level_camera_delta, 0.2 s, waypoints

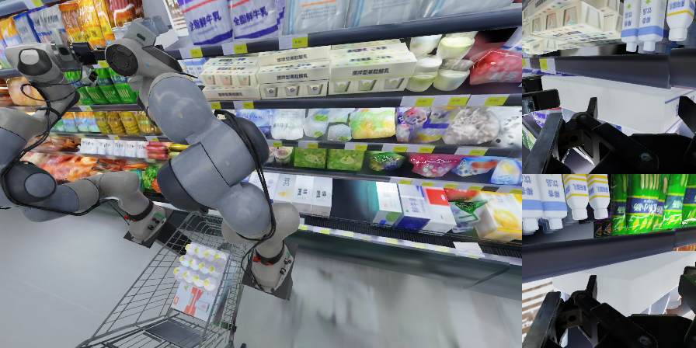R -486 202 828, -35 20 91, -94 -11 -33, 88. L -583 198 883, 86 24 46, -49 9 87, 88. Camera 442, -14 76 63, 98 18 0

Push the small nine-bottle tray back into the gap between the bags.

R482496500502482500499 L524495467499494496500
